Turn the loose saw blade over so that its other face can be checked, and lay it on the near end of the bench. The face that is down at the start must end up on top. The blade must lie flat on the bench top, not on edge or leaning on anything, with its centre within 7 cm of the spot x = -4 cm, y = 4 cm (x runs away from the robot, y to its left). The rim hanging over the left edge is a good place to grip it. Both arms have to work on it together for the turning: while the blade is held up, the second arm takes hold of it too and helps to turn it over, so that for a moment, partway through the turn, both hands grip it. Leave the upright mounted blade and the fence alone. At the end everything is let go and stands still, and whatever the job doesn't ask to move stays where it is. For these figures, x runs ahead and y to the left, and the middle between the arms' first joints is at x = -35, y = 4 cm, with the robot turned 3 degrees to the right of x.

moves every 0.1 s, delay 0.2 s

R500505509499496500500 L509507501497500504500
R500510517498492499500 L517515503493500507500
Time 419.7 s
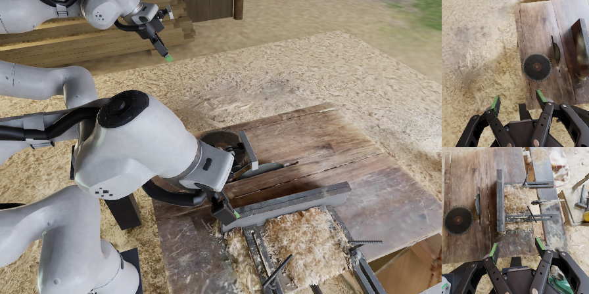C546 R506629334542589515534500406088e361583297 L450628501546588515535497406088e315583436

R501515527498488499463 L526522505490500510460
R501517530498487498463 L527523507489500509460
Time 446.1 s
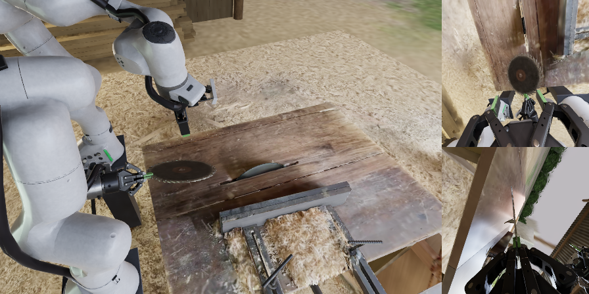C546 R436697405587524542498415553004e412568358 L472643416503598522526520406088e360557448

R496515496512504498497 L514491528494498501500
R496514496512503498497e494532533 L514492528494498501500
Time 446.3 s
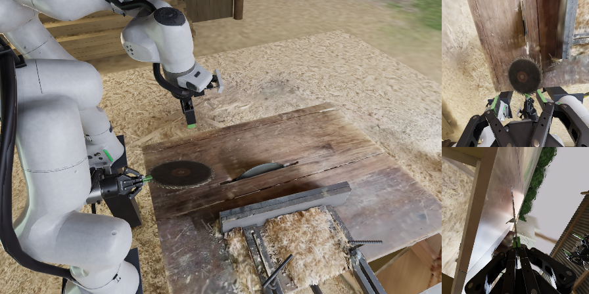C546 R435701404589521542499411546004e411573366 L475640422502599516528514405088e360557449

R496515497511503497497e492534531 L515493528494498502500
R496514498511503498497 L515494528495498502500
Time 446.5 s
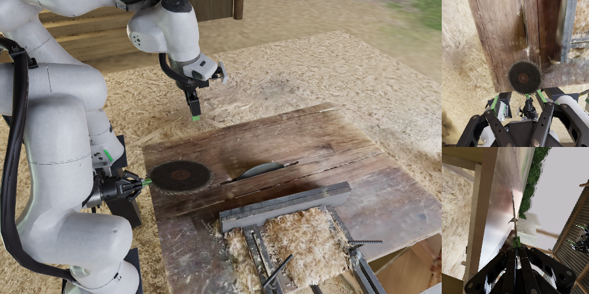C546 R434705403590517541500408538004e410579373 L479637428502599511530510405088e361557450

R496513499511503498497 L514495527495498502500
R497506499506502497497 L507498517497499501500
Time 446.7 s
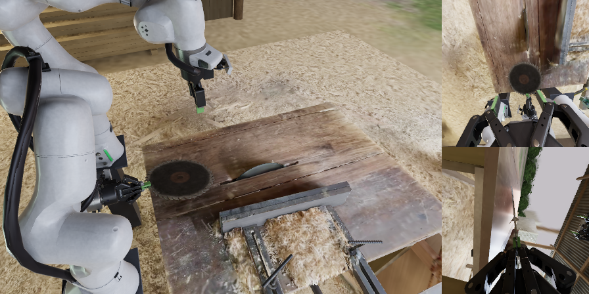C546 R433708403591514540501405530004e408586379 L482635433502600507531506405088e363557451

R497507500507503497497 L504500511498500501500
R497510500510503498497 L504501510499500501500
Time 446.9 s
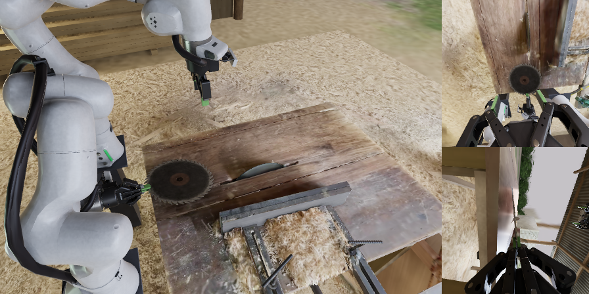C546 R432712402591511539501403524004e406592383 L485633438501600503533503406088e365557452

R497512500510503497497 L506500514498499501500
R498507499506502497497 L504502511
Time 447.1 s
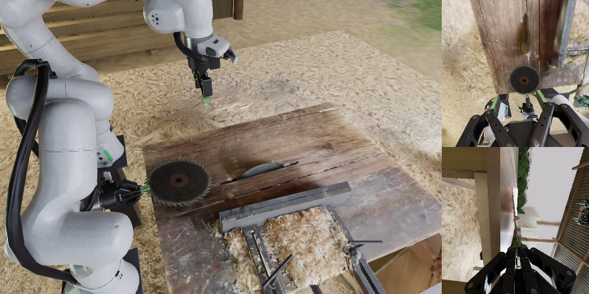C546 R431713403592510538502402520004e405594384 L486632439501600502533502406088e365557452

R498503500505502499497 L500504504
R499502500505502499497 L498505501
